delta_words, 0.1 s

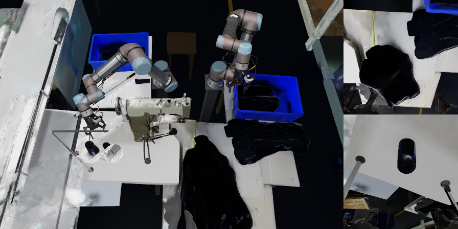R -507 1705 698, 35 71 -61, 87 -1 49, 87. L 433 1434 894, -2 87 -49, 100 0 -4, 88. Camera 2087, 0 89 45, 100 -1 0

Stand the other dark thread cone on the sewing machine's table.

R left 9 up 111 away 2 cw 7 open 1
